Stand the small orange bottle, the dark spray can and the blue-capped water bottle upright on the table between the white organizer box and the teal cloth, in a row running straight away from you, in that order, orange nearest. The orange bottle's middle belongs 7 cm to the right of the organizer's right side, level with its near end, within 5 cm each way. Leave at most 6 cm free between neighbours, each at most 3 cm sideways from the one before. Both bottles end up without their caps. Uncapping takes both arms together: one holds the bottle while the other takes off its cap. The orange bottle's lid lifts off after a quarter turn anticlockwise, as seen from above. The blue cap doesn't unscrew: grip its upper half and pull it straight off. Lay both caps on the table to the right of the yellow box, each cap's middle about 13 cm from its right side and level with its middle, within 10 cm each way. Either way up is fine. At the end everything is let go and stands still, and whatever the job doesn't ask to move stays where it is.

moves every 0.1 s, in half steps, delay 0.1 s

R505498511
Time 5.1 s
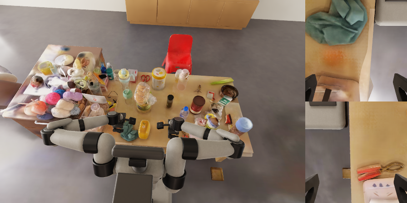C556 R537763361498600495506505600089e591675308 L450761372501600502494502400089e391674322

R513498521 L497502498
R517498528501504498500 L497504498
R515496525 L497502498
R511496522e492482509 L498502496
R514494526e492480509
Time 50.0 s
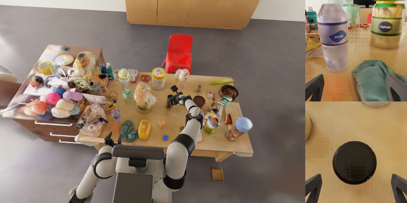C556 R546777445464577553583500556083e556689346 L436793373523499597597500477072e411742264

R490514508
R493512507
R494510506
R492510504
R492510504
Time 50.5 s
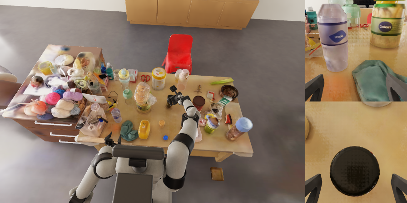C556 R544780447464577553583500556083e552692348 L436793373523499597597500477072e411742264

R494508506
R495508504
R495508504500500500494
R493508503500500500494
R492508504
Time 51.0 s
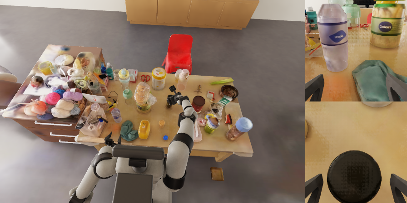C556 R544782448464577553583500556078e548694350 L436793373523499597597500477072e411742264

R492508504
R494508506
R492510504
R492510502
R493508500e510508500
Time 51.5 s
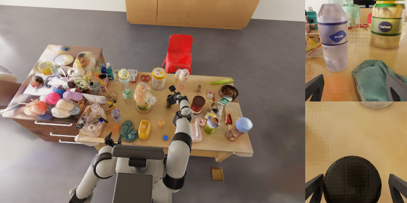C556 R542783450464576554583500556076e543695352 L436793373523499597597500477072e411742264

R498504499e513504499
hold
R507502500
R507502500
R503502499500500500460
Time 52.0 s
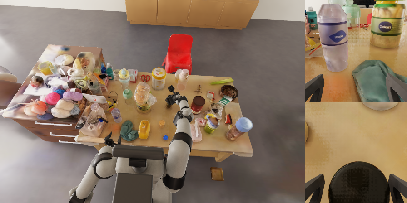C556 R541784450463576553582500557076e543696352 L436793373523499597597500477072e411742264

R501500498500500500460
R500500500500500500460
R499498502500498500460
R497500501500498500460
R496500499499498502460
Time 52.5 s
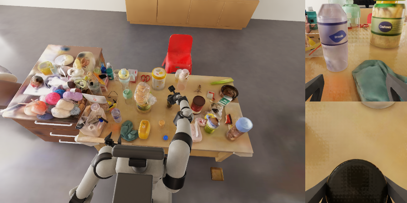C556 R542784450464576554582500557053e544696352 L436793373523499597597500477072e411742264

R496498499
hold
hold
hold
hold
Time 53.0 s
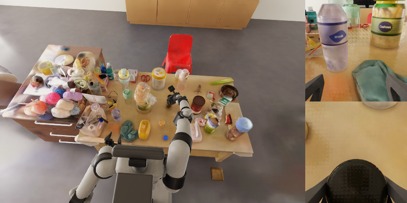C556 R541784450463576553582501557053e545694351 L436793373523499597597500477072e411742264

R500478500
R500456500500496500490
R503418499503494499490
R498386499504492501490
R499382477504492498490
R494392455505494496490
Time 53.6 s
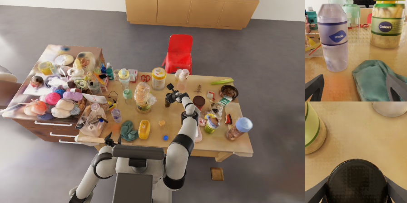C556 R537771446458577548577503563053e552686348 L436793373523499597597500477072e411742264

R493432457e562438458
R500462476503500499490e537470474
R503476485504500498490
R496484478
R492476483503498499490
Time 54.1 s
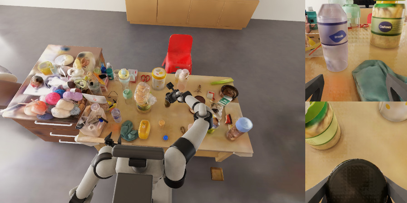C556 R534760435457577547575501566053e564673340 L436793373523499597597500477072e411742264

R491474484
R494476484
R494480484501500498490
R491480484501498498490
R487478487
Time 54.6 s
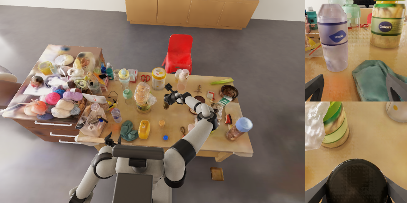C556 R531756431456577546573502568053e567669337 L436793373523499597597500477072e411742264

R484480484503498499490
R485484483
R487484484
R486482485503500499490
R484482484502498501490
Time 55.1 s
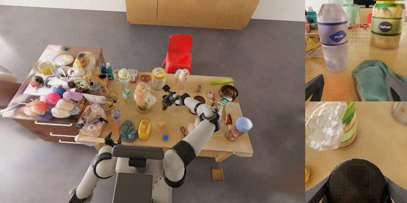C556 R526753425454577545572501570053e568665334 L436793373523499597597500477072e411742264

R486484485
R486486488501498498490
R481486489
R478486490
R476488489503498499490
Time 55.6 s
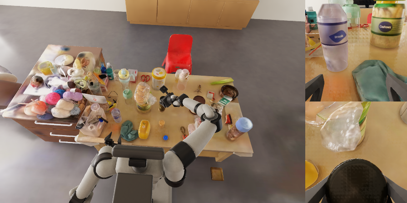C556 R522751421453577544570502572053e569663333 L436793373523499597597500477072e411742264

R477490487
R479490488
R479488488501498498490
R480486491
R477490492503498499490e504502498
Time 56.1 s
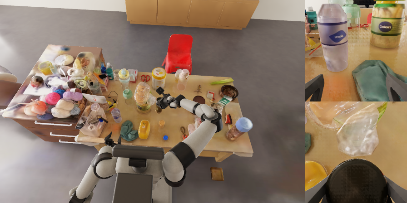C556 R516750417452577543568501573053e568662332 L436793373523499597597500477072e411742264

R474492492e504504501
R473494494502498501490
R476498493
R471496493500498500490
R463496490
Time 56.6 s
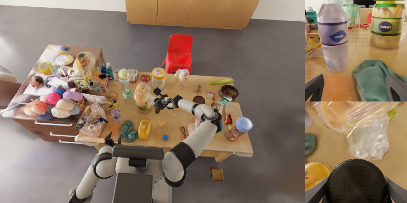C556 R510749414452577542567501575053e568662332 L436793373523499597597500477072e411742264

R465494491502498501490
R470494491502498501490
R470496494500498500490
R470496494
R466494494502498501490
